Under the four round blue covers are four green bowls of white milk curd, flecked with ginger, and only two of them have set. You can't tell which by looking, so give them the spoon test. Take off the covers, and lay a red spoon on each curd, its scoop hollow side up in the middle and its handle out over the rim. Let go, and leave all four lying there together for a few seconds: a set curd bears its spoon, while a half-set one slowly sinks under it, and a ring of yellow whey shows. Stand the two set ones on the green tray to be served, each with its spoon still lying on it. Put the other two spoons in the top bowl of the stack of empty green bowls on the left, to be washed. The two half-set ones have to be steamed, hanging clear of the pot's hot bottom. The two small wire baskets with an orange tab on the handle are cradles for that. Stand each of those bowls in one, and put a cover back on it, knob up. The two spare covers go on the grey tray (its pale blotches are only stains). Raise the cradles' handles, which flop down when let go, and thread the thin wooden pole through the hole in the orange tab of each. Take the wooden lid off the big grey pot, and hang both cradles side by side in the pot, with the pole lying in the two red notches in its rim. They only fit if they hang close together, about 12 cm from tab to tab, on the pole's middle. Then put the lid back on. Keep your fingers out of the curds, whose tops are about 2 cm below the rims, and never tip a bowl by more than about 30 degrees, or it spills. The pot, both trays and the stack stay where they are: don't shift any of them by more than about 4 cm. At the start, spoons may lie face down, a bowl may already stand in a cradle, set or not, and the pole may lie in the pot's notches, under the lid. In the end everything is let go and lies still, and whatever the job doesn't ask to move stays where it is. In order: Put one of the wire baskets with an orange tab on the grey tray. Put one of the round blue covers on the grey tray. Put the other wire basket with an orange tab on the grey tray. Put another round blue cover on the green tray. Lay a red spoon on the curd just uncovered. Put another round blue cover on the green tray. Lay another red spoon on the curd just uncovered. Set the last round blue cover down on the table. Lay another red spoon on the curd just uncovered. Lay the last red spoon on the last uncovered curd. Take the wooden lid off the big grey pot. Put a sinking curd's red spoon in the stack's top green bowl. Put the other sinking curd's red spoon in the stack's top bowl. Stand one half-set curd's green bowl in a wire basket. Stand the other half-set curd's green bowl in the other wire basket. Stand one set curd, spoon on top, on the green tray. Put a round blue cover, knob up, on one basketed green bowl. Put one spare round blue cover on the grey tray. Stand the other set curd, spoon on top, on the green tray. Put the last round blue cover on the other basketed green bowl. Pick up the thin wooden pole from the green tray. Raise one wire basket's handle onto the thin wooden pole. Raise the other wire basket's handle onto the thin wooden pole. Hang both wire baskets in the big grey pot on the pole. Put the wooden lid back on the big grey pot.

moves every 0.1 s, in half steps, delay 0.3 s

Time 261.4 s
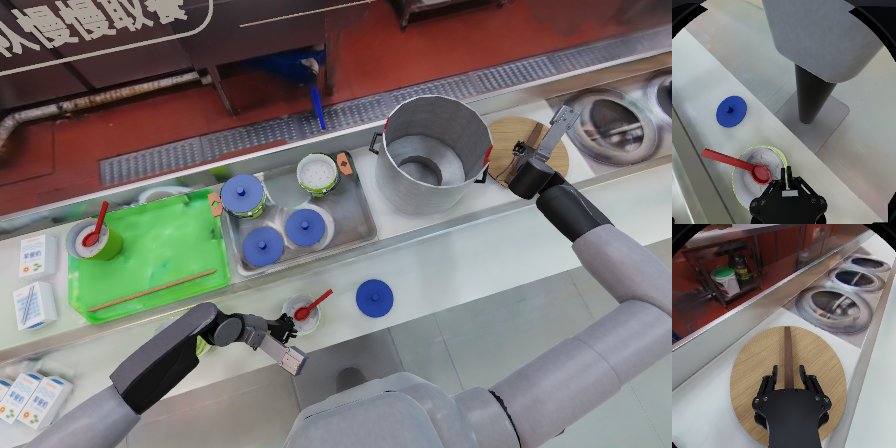C570 R641697376547559566582499443040e629631258 L472722252545589495454518413003e391633198

L500474502
L499472504
L500482502
L501492502
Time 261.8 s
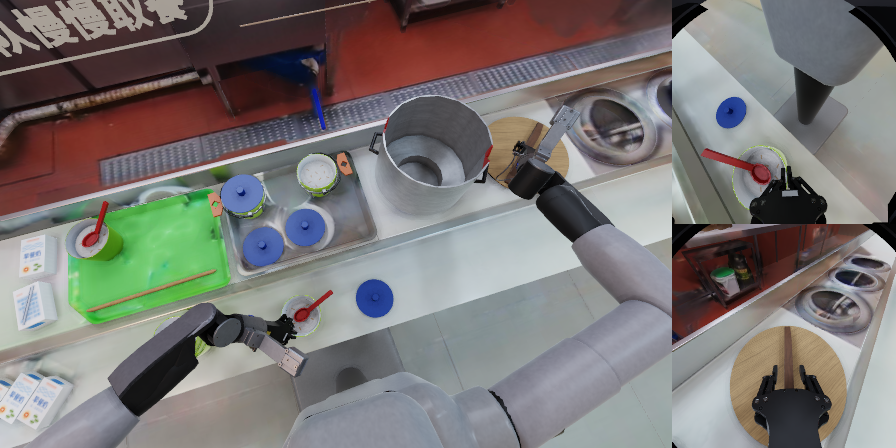C570 R641697376547559566582499443040e629631258 L472720251545589494454518413003e391633197

hold
hold
L493480513500494502499e500494494
L474432537501480504499e498484475
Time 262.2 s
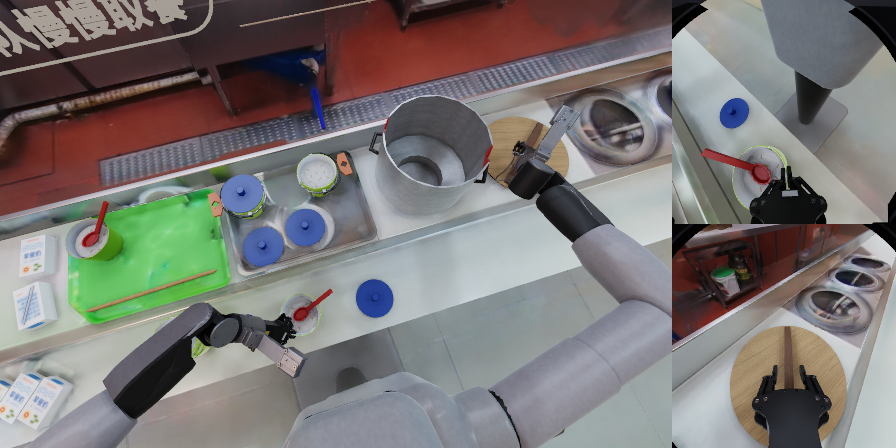C570 R641697376547559566582499443040e629631258 L472718251545589495454518413003e391632196

L458374553505466505499e498476452
L457338549506462501499e499476438
L469344525505468497499e501484440
L483390510505480497499e503492457
L493450504504492499499e501498480
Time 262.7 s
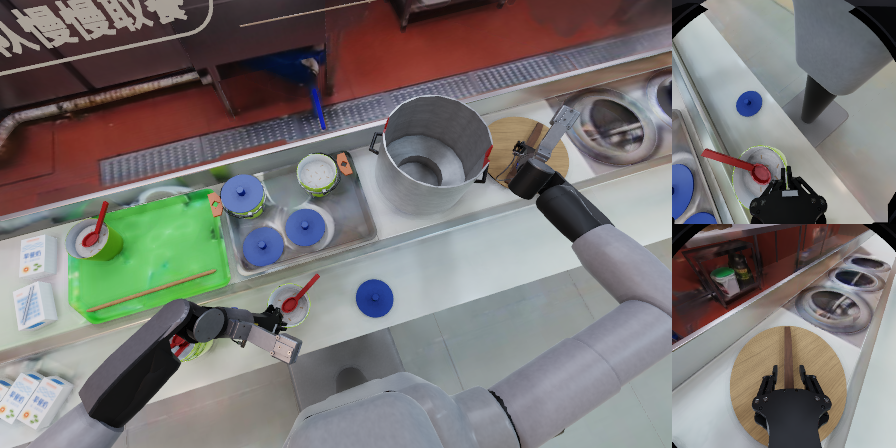C570 R641697376547559566582499443040e629631258 L467701256543590500469515406003e391630191

L497486503
hold
hold
hold
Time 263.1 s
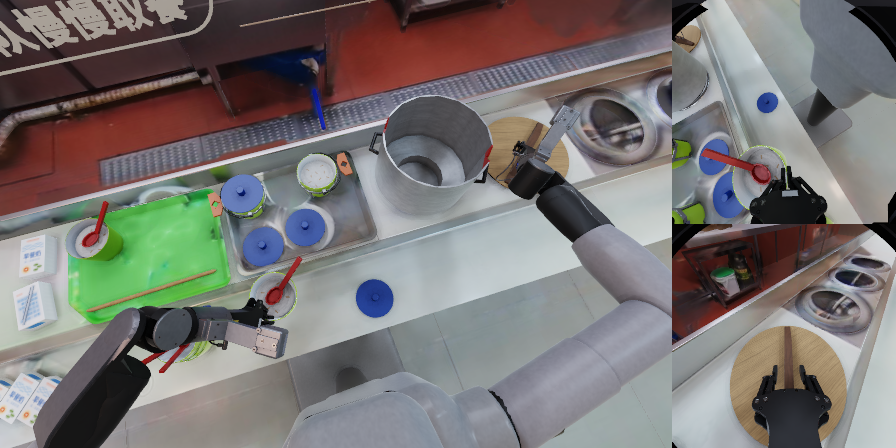C570 R641697376547559566582499443040e629631258 L464684258544589507481517403003e391628184

L490498516502494499499e500502500
L463496557502476499499e499504506
L422496606502452499499e498506516
L380496641502434499499e498508524
L342502650503422497499e499512527
L316510639500418498499e499516529
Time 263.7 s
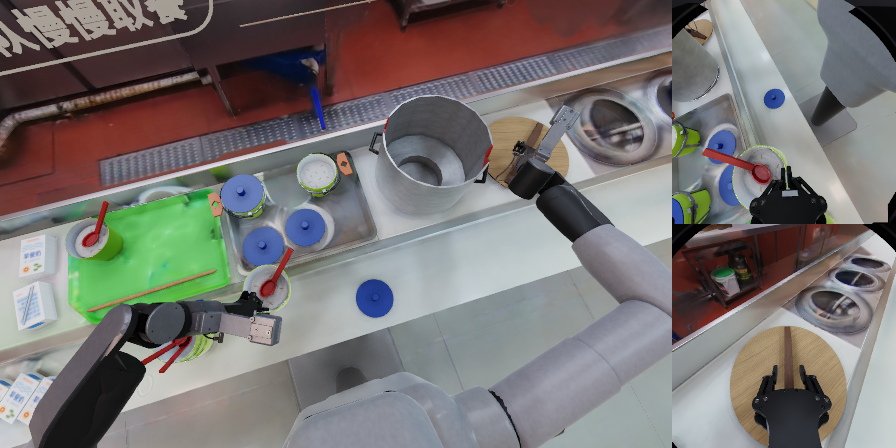C570 R641697376547559566582499443040e629631258 L458683265544589514493518402003e391628184

L307520612498418500499e499518529
L321524581496428499499e500518525
L354526548496444499499e501516519
L409518524498464500499e501510513
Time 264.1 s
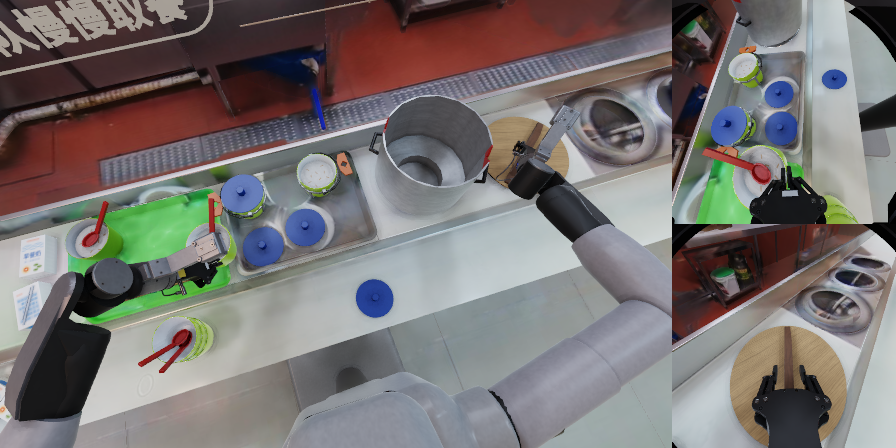C570 R641697376547559566582499443040e629631258 L426683293530588536545520413003e391631189

L465510510498486500499e500504506
L495502503
hold
hold
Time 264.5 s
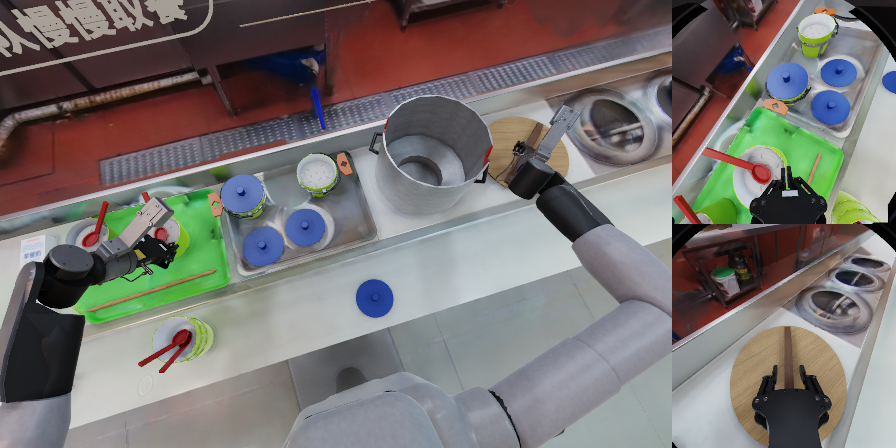C570 R641697376547559566582499443040e629631258 L401687301517589542572518433003e391633192

hold
L500512502
L500524502
L500528500
L500526498
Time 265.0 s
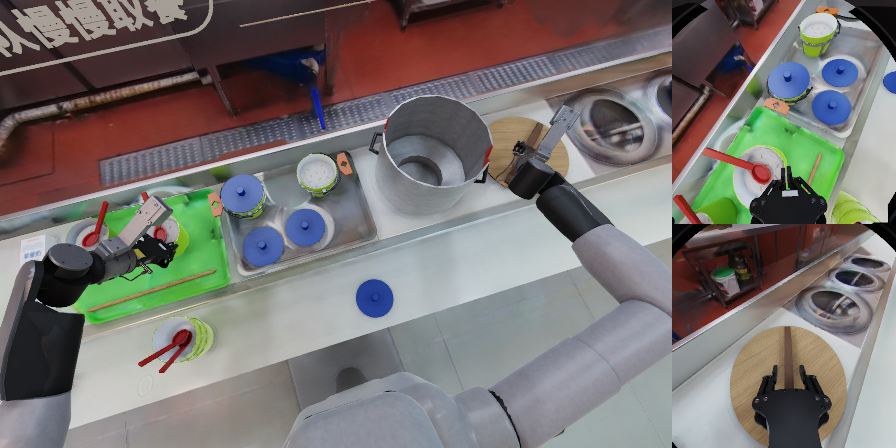C570 R641697376547559566582499443040e629631258 L401688302517589542572518433003e391633193

L500522498
L500514498500500500521
L500508498500500500521
L500504500500500500516
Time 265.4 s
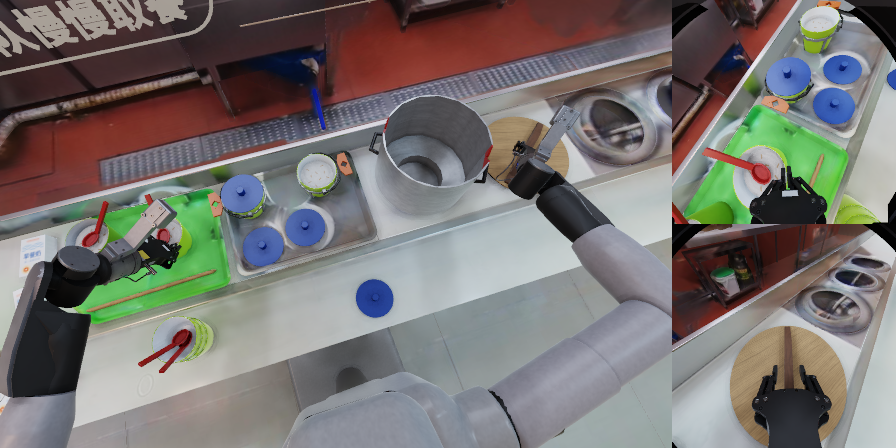C570 R641697376547559566582499443040e629631258 L401692302517589542572518433003e391634193

L502504499
L502504499
L502504499
hold
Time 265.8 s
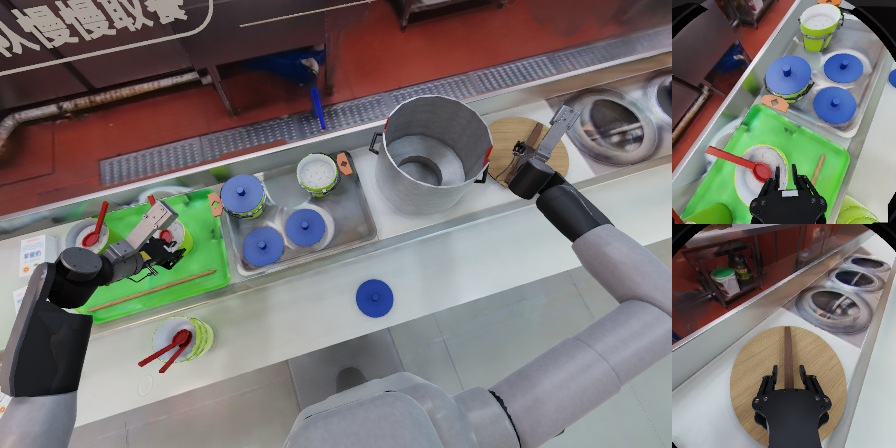C570 R641697376547559566582499443040e629631258 L401693302517589542572518433022e391634192

L500492494
L496480491
L494470490
L496474493
L496474493
L496472491
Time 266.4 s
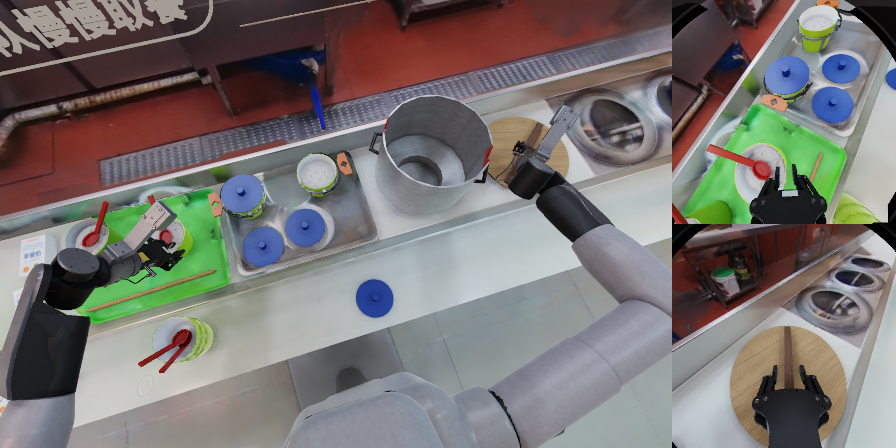C570 R641697376547559566582499443040e629631258 L401691300517589542572518433022e391634192

L496468493
L497478495
L499490498
hold
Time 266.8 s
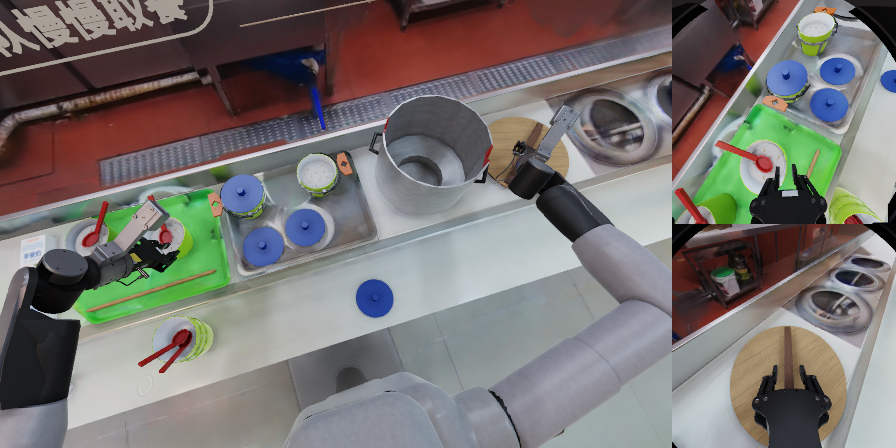C570 R641697376547559566582499443040e629631258 L400686299517589542572518433022e391633190

hold
hold
R497496503502498500500e500500498
R489482520508492500500e500498498
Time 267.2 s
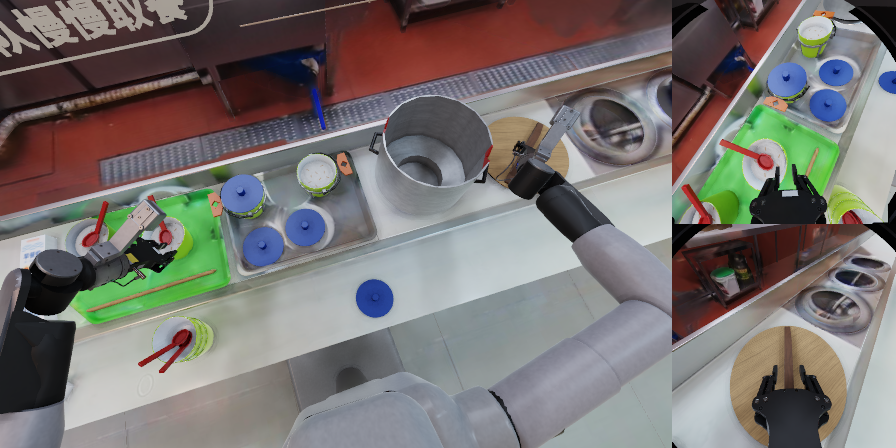C570 R641697376547559566582499443040e629631258 L400684298517589542572518433022e391633190

R478464538516482500500e501494496
R466446551521474499500e501490494
R455430557525468498500e504488493
R442418558530462497500e504488491
R431412551530456497500e505486489
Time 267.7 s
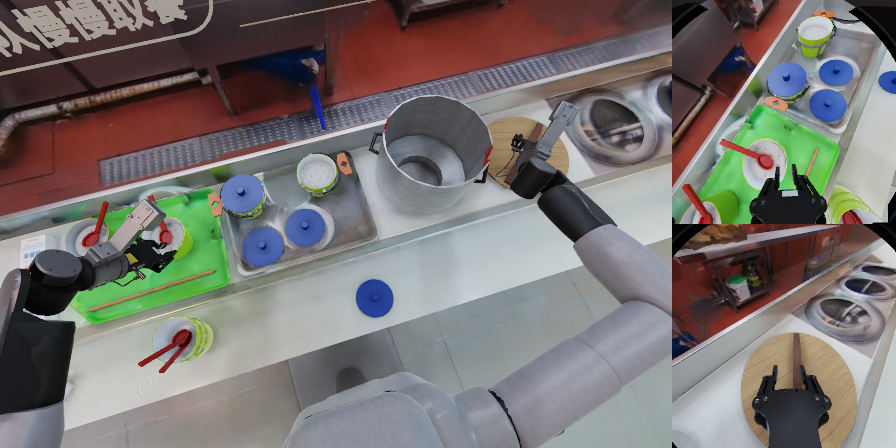C570 R637692381540553575587503451040e629630258 L400684298517589542572518433022e391633189

R424410541530452495500e505486489
R421410527529452493500e505486487
R421420511525454492500e505488487
R424430499521456491500e505490487
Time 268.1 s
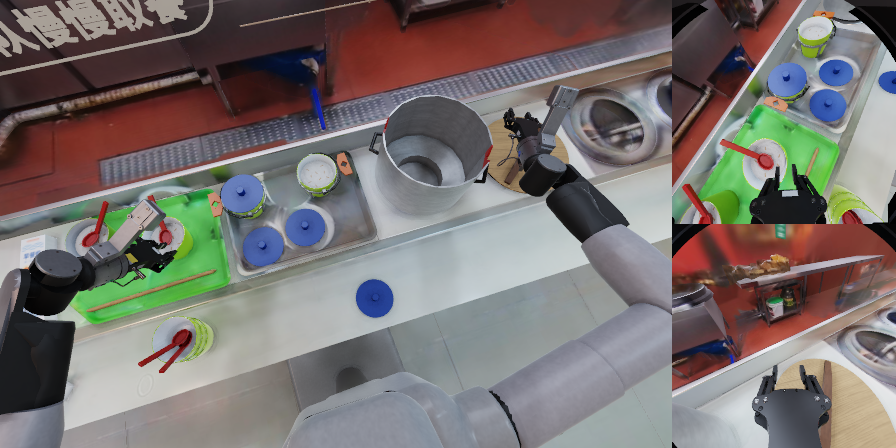C570 R623676393515536592598508481040e630627256 L400684298517589542572518433022e391633189

R431444489517460490500e505492489
R444458484513466491500e504492491
R458472485510474494500e504496493
R478482490505486497500e501498496
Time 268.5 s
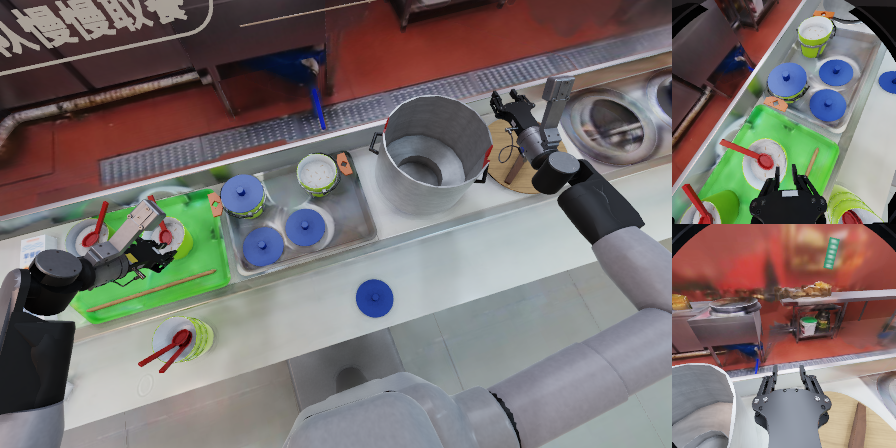C570 R606661395484520597599502516040e631625254 L400684298517589542572518433022e391633189

R495492497e500498498
hold
hold
hold
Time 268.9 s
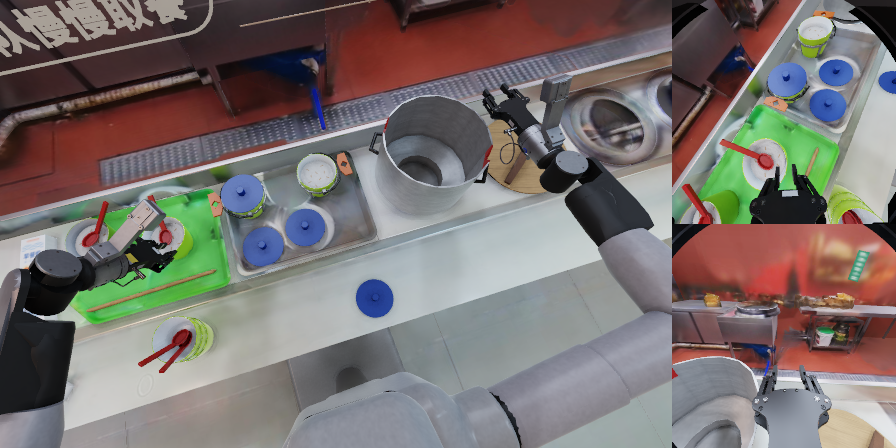C570 R599656392470516594595497531040e631624252 L400684298517589542572518433022e391633189

hold
R473492493505492497500e500496500
R406468470513470491500e498486500
R324442429523440483500e495470497
R269430376531418477500e494456492
R259444317535404470500e493450486
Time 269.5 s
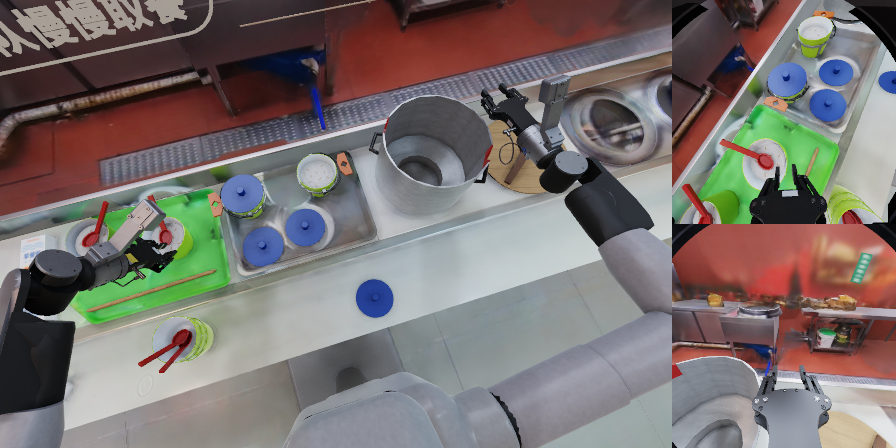C570 R594655391465515592593495536040e631623252 L400684298517589542572518433022e391633189

R286470269533398467500e494446476
R338500251529404466500e496448468
R395522261525416467500e496456466
R444526306519434474500e498466468
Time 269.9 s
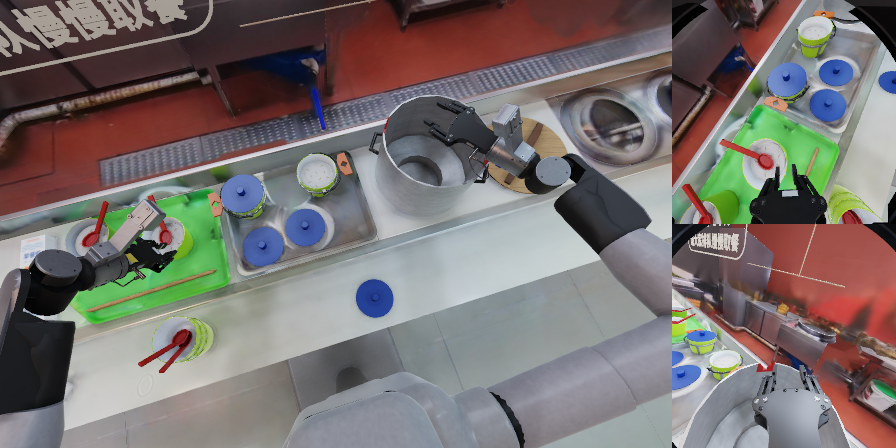C570 R549645361419510558552468579040e630615250 L400684298517589542572518433022e391633189

R479518381512460485500e499480479
R493506453505484495500e501492490
R498500491
hold
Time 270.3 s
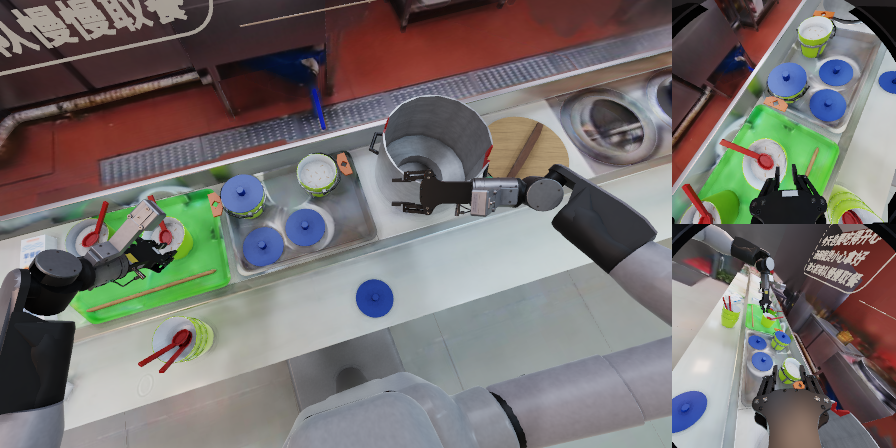C570 R529649317403523510497449586040e629608245 L400684298517589542572518433022e391633189

hold
hold
R504520501496502499500e501506502
R513584497484504496500e509532513
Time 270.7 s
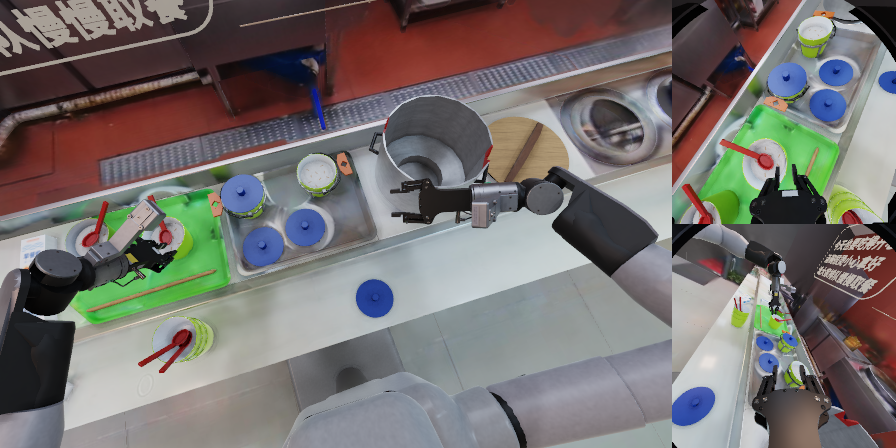C570 R529650314403525506493448585040e629608244 L400684298517589542572518433022e391633189

R525668482469508492500e517568521
R529734450455510491500e524598520
R526762405449510491500e522614512
R518756364447508491500e519618499
R507722341451504492500e514610485
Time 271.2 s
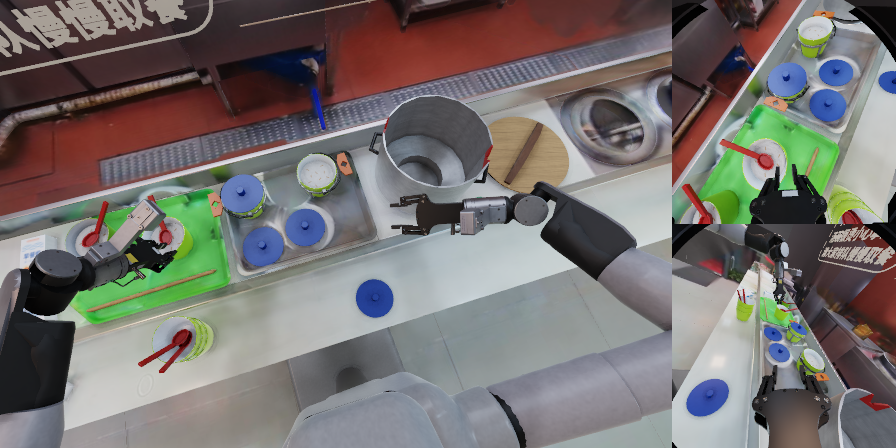C570 R532673311405530506493460591040e631616246 L400684298517589542572518433022e391633189

R496662353460502496500e507590479
R492592401475500500500e504558484
R497538456490500499500e502526490
R501510490
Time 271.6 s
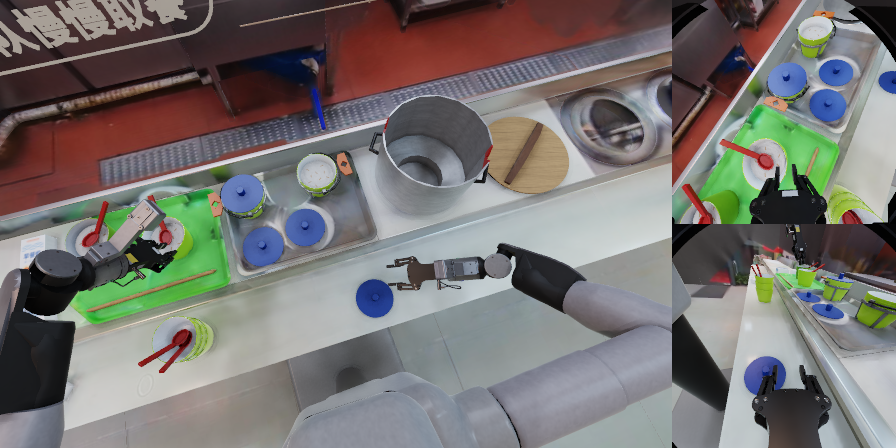C570 R536720285407538498495492600040e635636246 L400684298517589542572518433022e391633189

hold
hold
hold
hold
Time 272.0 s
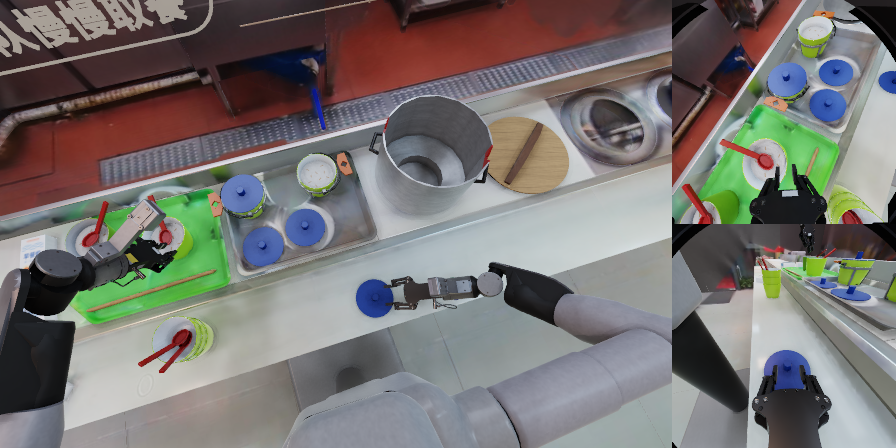C570 R535728276407538495495499600040e635642244 L400684298517589542572518433022e391633189

R490508499
R480514499
R475514500
R483510502
R485510502
R485512502
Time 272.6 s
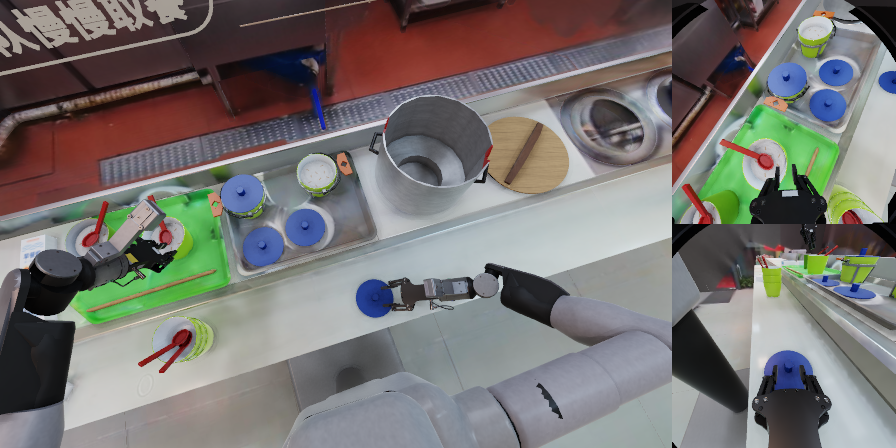C570 R533730275408538495495500600040e635645243 L400684298517589542572518433022e391633189

R483510502
R485510502
R489506501
R491508502
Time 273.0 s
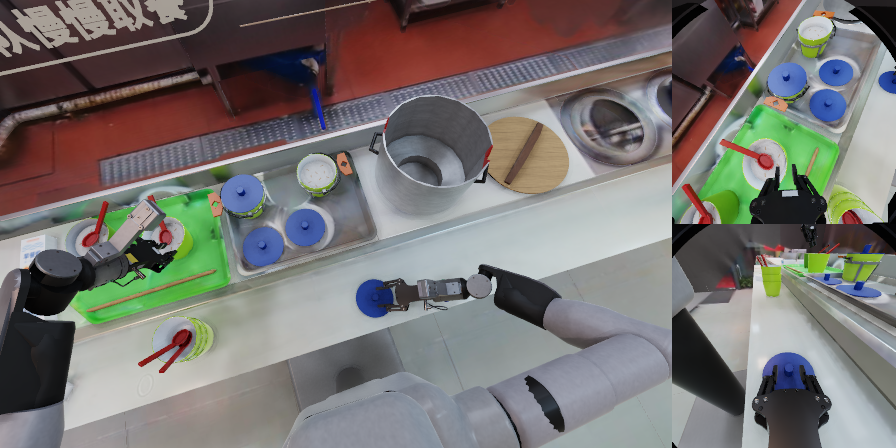C570 R530732275408538495495500600040e635650242 L400684298517589542572518433022e391633189

R492508500
R490508499
R490508499
R494506500
